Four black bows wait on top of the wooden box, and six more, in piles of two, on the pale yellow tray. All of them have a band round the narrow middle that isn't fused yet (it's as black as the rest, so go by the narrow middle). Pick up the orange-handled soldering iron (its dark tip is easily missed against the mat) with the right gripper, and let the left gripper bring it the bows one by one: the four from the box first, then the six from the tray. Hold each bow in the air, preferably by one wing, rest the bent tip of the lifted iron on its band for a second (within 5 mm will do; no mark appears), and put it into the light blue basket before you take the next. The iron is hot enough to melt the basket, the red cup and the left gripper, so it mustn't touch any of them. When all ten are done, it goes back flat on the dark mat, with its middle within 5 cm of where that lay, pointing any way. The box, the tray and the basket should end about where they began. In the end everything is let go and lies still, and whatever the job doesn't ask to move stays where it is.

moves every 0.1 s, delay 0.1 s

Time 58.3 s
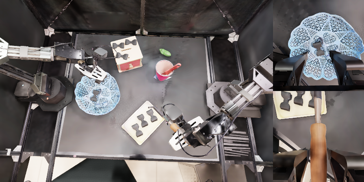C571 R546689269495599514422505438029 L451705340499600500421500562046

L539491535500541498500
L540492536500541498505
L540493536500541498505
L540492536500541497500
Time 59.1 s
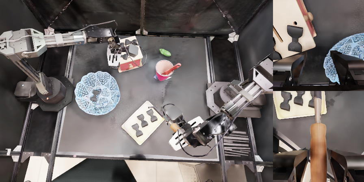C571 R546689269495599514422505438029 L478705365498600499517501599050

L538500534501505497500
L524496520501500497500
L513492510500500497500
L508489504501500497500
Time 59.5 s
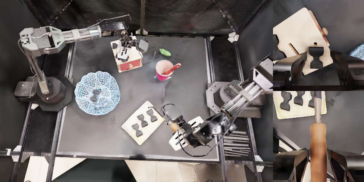C571 R546689269495599514422505438029 L486708372497600499522501598050

L506489502501500496500
L505489501501499496500
L505489501501499496500
L504489501501499497500
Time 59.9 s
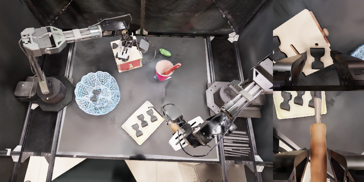C571 R546689269495599514422505438029 L487708373498600499522501598050

L504490501
L502492500
L501495500
L500497500
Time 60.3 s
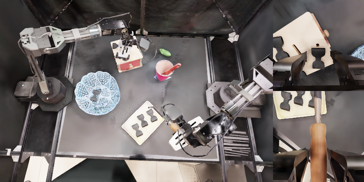C571 R546689269495599514422505438029 L487706373500600500522500598050

hold
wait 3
L500511501
L500522501
L498520501
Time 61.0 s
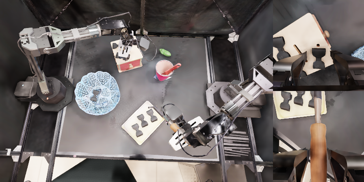C571 R546689269495599514422505438029 L488707373502600501521499598050

L496516500
L496512500
L496511500498500503500
L496511500
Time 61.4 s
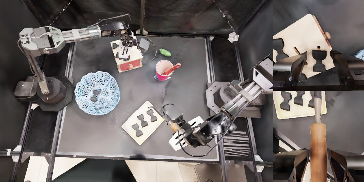C571 R546689269495599514422505438029 L488708373503600501521499598050

L496511500
L497509500
L498506500
L499503499500501501466
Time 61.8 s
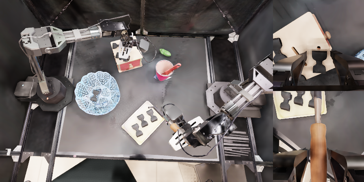C571 R546689269495599514422505438029 L488710373501600500521500598050

L499502500500501500466
L499501499500501500478
L500500500500500500483
L499500500500500500483
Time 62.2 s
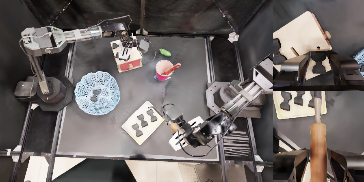C571 R546689269495599514422505438029 L488711373501600500521500598033

L499500500500500500483
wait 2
L500484498500498500490
L501468497500496500490
L506467484500481499490
L514470473502467497490
L519480461502460497490
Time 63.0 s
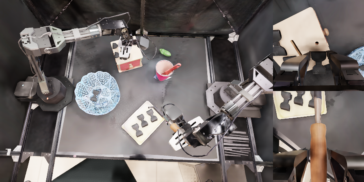C571 R546689269495599514422505438029 L487705370497600498497502600033

L521486456502459497490
L520489457502459497490
L519491459502459497490
L519492459502459497490
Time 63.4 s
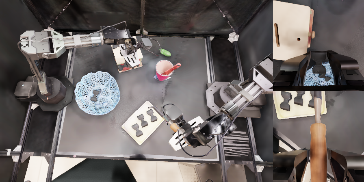C571 R546689269495599514422505438029 L491705356497600499445499583033

L519493459502459497490
L519496457501458497490
L520500456501458498490
L521504451501459498490
